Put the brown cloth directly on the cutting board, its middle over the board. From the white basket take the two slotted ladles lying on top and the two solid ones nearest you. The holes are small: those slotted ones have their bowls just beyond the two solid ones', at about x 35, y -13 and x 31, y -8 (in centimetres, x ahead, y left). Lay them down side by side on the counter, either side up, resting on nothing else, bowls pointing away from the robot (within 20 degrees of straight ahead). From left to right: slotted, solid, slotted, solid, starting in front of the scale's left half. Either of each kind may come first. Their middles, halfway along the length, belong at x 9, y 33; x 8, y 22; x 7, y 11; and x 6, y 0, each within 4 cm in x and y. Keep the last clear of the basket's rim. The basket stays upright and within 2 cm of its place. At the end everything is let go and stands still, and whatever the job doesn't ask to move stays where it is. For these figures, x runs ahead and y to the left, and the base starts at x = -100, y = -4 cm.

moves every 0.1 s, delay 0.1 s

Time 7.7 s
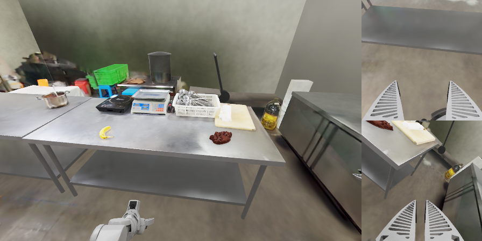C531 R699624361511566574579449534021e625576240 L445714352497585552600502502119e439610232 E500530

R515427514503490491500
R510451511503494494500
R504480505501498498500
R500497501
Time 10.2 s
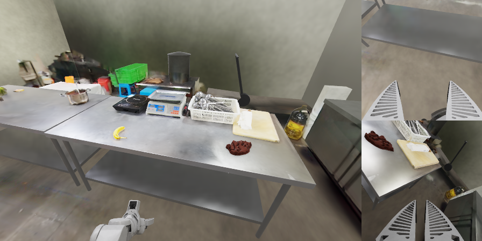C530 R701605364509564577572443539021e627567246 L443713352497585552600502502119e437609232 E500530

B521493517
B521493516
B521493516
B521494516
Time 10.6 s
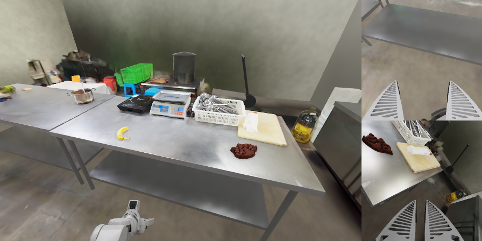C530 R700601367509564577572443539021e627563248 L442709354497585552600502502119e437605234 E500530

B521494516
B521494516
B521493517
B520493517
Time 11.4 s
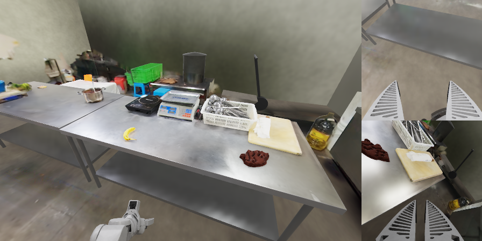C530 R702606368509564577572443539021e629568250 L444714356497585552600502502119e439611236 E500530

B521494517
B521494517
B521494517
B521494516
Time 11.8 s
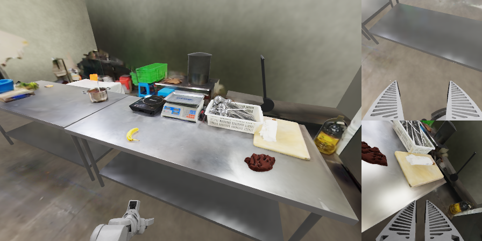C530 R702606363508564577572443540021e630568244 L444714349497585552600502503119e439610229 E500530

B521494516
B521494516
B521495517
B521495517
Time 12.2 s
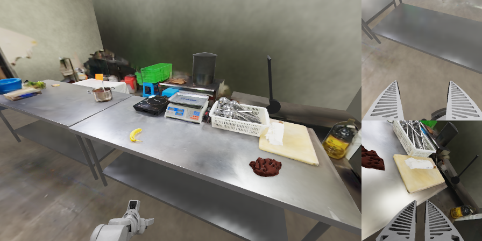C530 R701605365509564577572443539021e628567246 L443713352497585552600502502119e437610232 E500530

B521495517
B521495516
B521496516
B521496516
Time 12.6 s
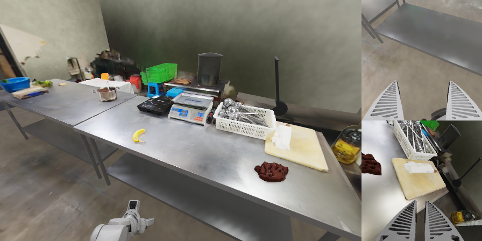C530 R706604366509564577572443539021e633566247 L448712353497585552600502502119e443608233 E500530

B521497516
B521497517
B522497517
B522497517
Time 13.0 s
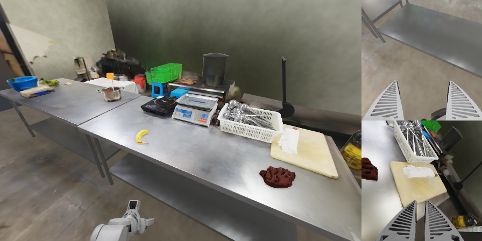C530 R704603367509564577572443539021e631565248 L447711355497585552600502502119e440607235 E500530

B522497516
B522497516
B522497516
B522497517
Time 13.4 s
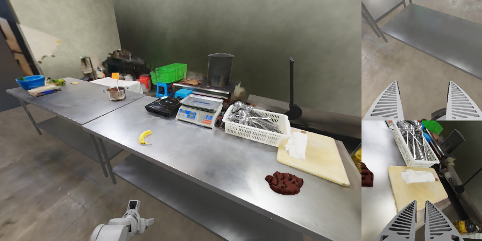C531 R702606367508564577572443540021e631568248 L445714352497585552600502503119e440611232 E500530

B522497517
B522497517
B522497517
B522497516
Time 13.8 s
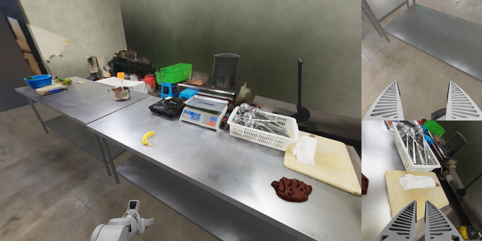C530 R701606367509564577572443540021e628568248 L443714353497585552600502502119e438611233 E500530

B522497516
B522497516
B522497516
B522497516
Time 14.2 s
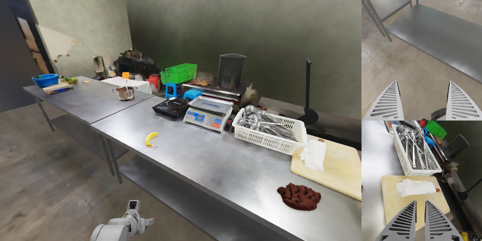C530 R701606368509564577572443539021e628568250 L443714356497585552600502501119e437611236 E500530

B522497517
B522497517
B522497517
B522497517
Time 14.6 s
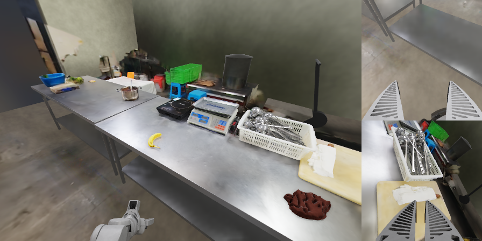C530 R700606366509564577572443539021e627568247 L442715353497585552600502502119e436611233 E500530

B522497516
B522497516
B522497516
B522497516
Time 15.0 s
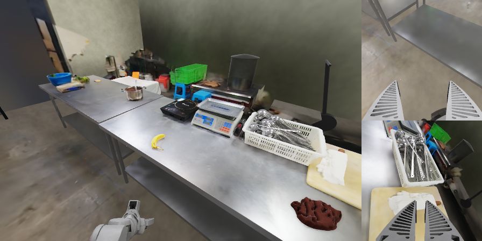C530 R703605365509564577572443539021e630566246 L445713351497585552600502502119e440609231 E500530

B522497517
B522497517
B522497517
B522497516
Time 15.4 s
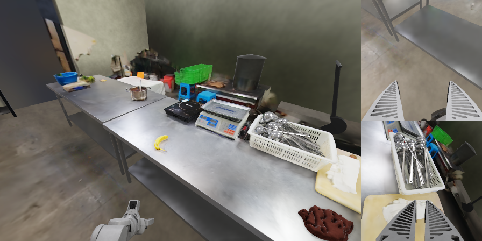C530 R701607368508564577572443540021e629569248 L443715352496585552600502503119e439611232 E500530

B522497516
B522497516
B522496517
B522496517
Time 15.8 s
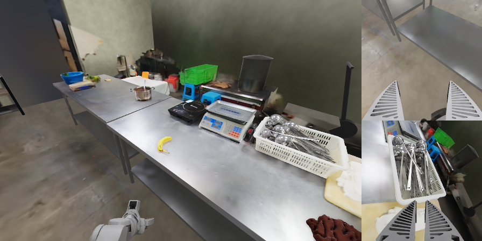C530 R702602364509564577572443539021e628564246 L444710353497585552600502501119e437607233 E500530

B522496517
B522496516
B522497516
B522497516
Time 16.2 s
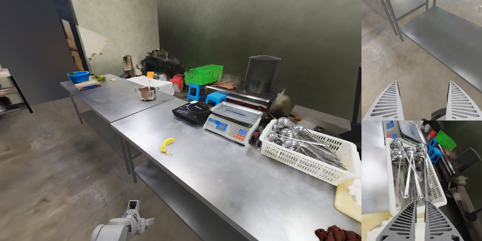C529 R700606366508564577572443540021e628568246 L442714351497585552600502503119e438610231 E500530

B522497516
B522497517
B523496517
B523496517
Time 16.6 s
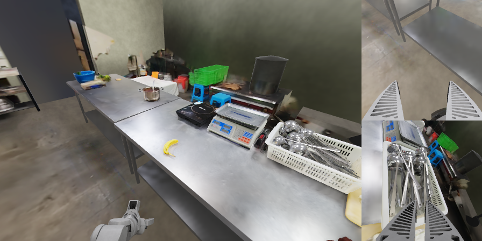C530 R701604365508564577572443540021e630566245 L444712349496585552600502503119e439609229 E500530

B523496516
B522496516
B522497516
B522497516
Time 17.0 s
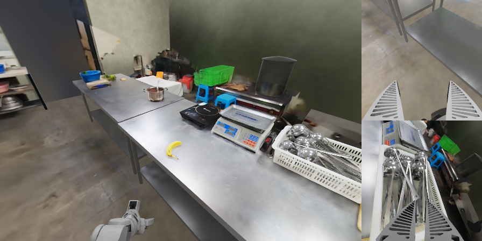C531 R696606368509564577572443539021e624568249 L438714354497585552600502502119e433611234 E500530

B522497517
B522497517
B522496517
B518497512
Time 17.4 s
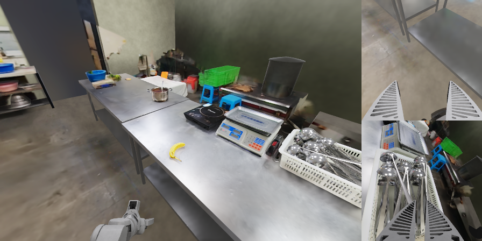C532 R701610365509564577572443539021e628572245 L443718351497585552600502502119e437614231 E500530

B513498507
B508499503
hold
hold
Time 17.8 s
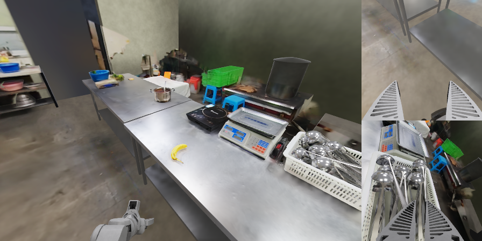C530 R699606364509564577572443539021e626567246 L441714352497585552600502502119e435610232 E498531

hold
E260549
E259549
E300523
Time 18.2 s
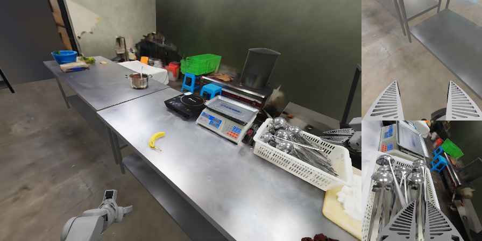C534 R690603389500564577567443547021e632565262 L436712346491585551599502514119e444608226 E482536

E374503
E445503
E490503
hold
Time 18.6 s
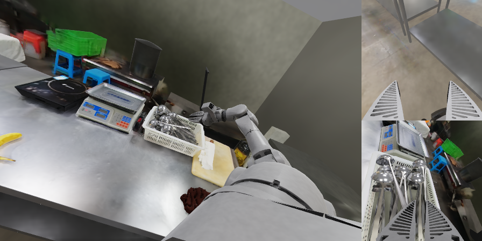C528 R560601465454564562525443578021e590564329 L383709278462585536571502570119e462606187 E452539

hold
R493510507503501500500
R485519513505503501500
R481522515505503501500
R482521516504503501500
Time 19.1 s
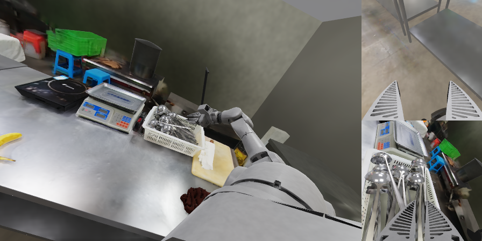C528 R556608469455560566528439575021e588567328 L383709278462585536571502570119e462606187 E452539

R485516517503501501500
R488512518
R491503517
R493496514
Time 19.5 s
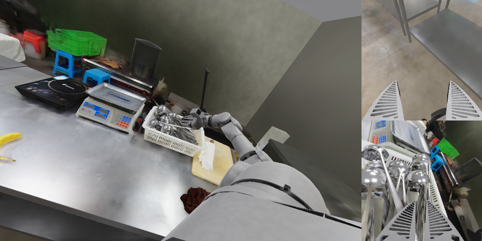C528 R551615474455559567529439574021e583569331 L383709278462585536571502570119e462606187 E452539

R495498510
R495501508
R496500508
R496500507
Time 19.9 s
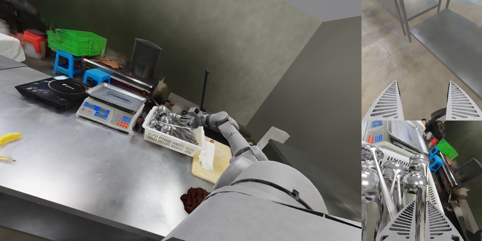C528 R549616477455559567529438573021e579569334 L383709278462585536571502570119e462606187 E452539

R497499505
R498499503
R499500501501500500478
R499501500500500500478
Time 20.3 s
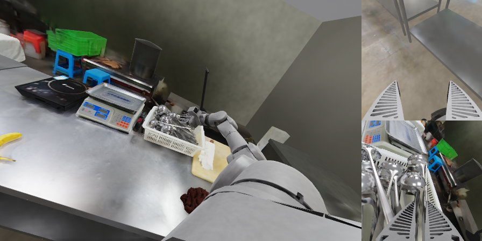C528 R548616478455558568529438573006e577569336 L383709278462585536571502570119e462606187 E452539

R500501500500500499494
R500501500500500499494
R500501500500500500494
R498490499
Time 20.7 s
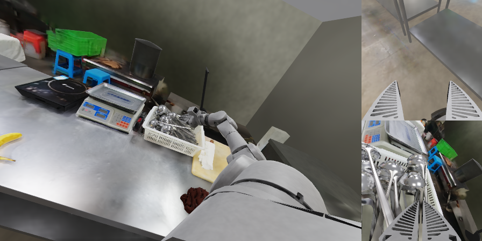C528 R548616478455558568529438573006e578569335 L383709278462585536571502570119e462606187 E452539

R496480499
R494470495
R494466492
R493465485
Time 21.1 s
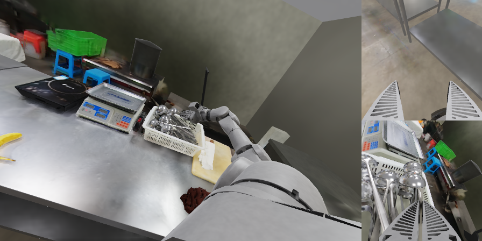C528 R546604477455557568530437572006e582567334 L383709278462585536571502570119e462606187 E452539

R492464480
R494483485
R497502492
R499504498
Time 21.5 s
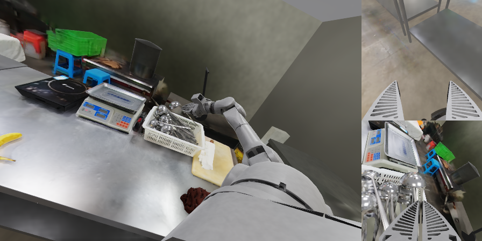C528 R544595473455558568529437572006e587565331 L383709278462585536571502570119e462606187 E452539

R499501499
hold
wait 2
R495488488489506504494
R491476477479512509494
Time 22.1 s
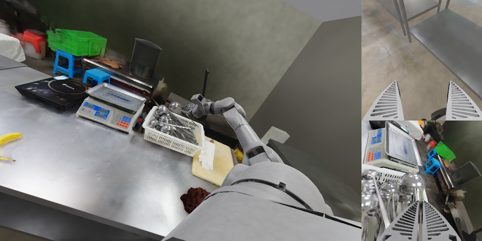C528 R544595470456562565533443576006e587562332 L383709278462585536571502570119e462606187 E452539

R486467473476515511494
R485469472476515511494
R481474472476515511494
R478481472476515511494
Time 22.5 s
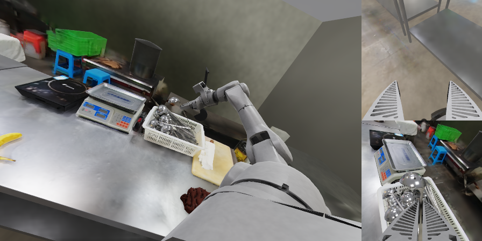C528 R537588457457576548555480581006e584553338 L383709278462585536571502570119e462606187 E452539

R471491471477516511494e483475520
R465497471478516511494e479487520
R454505472481514512494
R450511475484513512494
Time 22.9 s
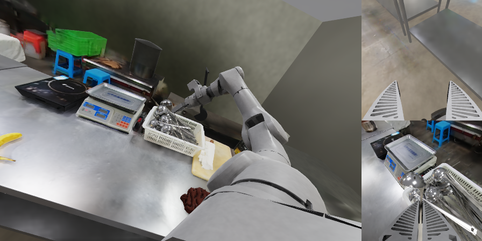C528 R525594442455584530572514568006e579546344 L383709278462585536571502570119e462606187 E452539

R448526472484511510494
R452537470481513509494
R447543465478515510494
R441546461476516511494
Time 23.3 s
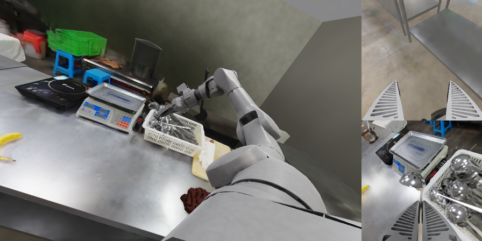C528 R508604432449583520576534555006e575548346 L383709278462585536571502570119e462606187 E452539

R436551457475516511494e484534499
R435556454473515511494e486538495
R437558456474515511494e488540492
R444558460476515510494e488540489
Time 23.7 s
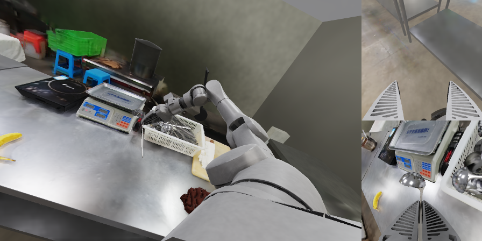C528 R486620417439579506577557530006e571557345 L383709278462585536571502570119e462606187 E452539

R462558471483510506494
R475555480489506504494
R486552491494503502494
R495552497
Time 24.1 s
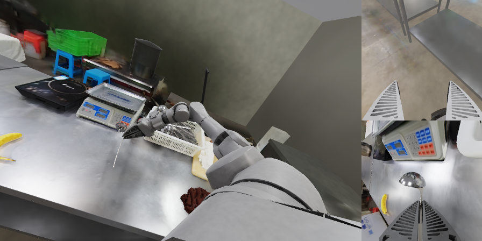C528 R475642407435576498575565511006e566569342 L383709278462585536571502570119e462606187 E452539

R497533500
R496516500
R498506502e502498501
R500504502e504496501
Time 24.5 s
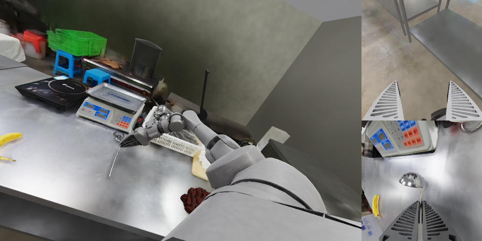C528 R474653405435576496575565510006e562573341 L383709278462585536571502570119e462606187 E452539

R501497507501501500514
R500497505
R500498504
R500499504501501500493
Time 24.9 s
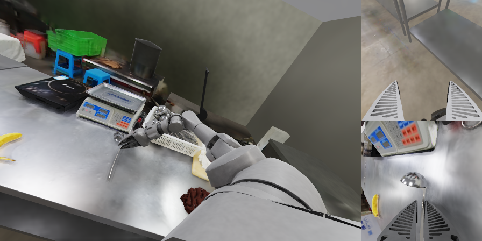C528 R474652406435576497575565510018e563573341 L383709278462585536571502570119e462606187 E452539

R500500503501501500491
R501501500500500500495
hold
hold
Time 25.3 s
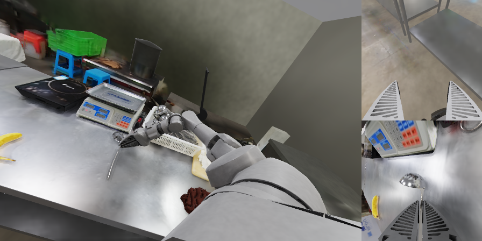C528 R474652407434576498575565510009e563573341 L383709278462585536571502570119e462606187 E452539

hold
R502504500
R505508500
R507510499
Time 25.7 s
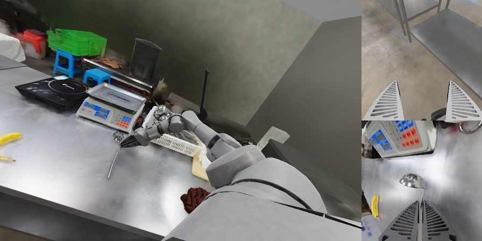C528 R475654408434575498575565510009e563573341 L383709278462585536571502570119e462606187 E452539

R507511499
R505508499
R502504498
hold
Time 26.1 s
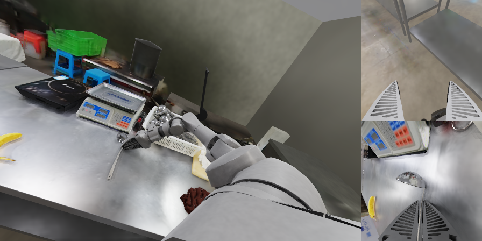C528 R477656408435576498575565510009e563573341 L383709278462585536571502570119e462606187 E452539

hold
hold
R507500500
R514500500
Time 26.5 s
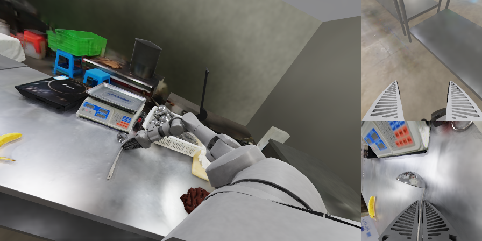C528 R477656408434575498575566510009e564572341 L383709278462585536571502570119e462606187 E452539

R526497501501500499500
R533493502502499498500
R530474501510493491506
R525458501517488484506
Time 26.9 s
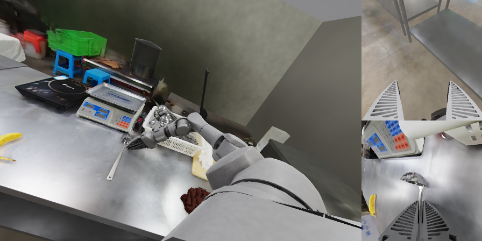C528 R487651409438578500577562517011e571566340 L383709278462585536571502570119e462606187 E452539

R525457502520486481507
R530465504521486481505
R525475504517489485500
R523489502512492488500e509490495
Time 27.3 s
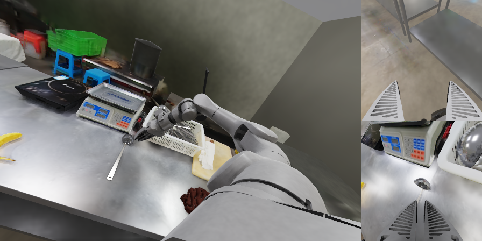C528 R495632412454588515582535545018e583553340 L383709278462585536571502570119e462606187 E452539

R523498500509493489500e504503495
R521501495508492489500
R527497500513489485500
R535494505517487482500e506517489
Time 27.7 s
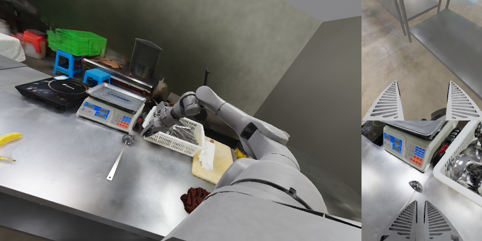C528 R503626417466590527580513559018e586552337 L383709278462585536571502570119e462606187 E452539

R540499503518486481500e508524485
R538498503518486483500
R538500502518486482500
R539503502517486481500
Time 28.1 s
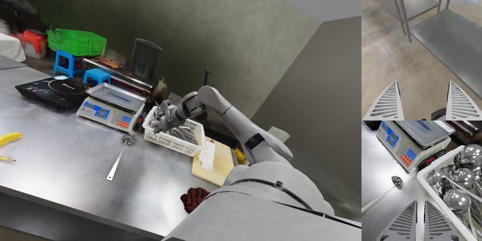C528 R519620424482585549566473570018e590557331 L383709278462585536571502570119e462606187 E452539

R538501503517486482500
R539502502517486482500e535492465
R539505500517485481500e537487461
R540508499517485480500
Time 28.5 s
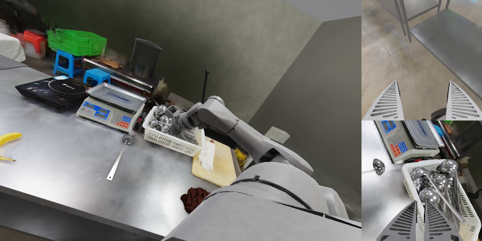C528 R533613431490570571541438567018e601556319 L383709278462585536571502570119e462606187 E452539

R540507500517486481500
R540504502517486481500
R539503505517486482500
R538502508517487483500
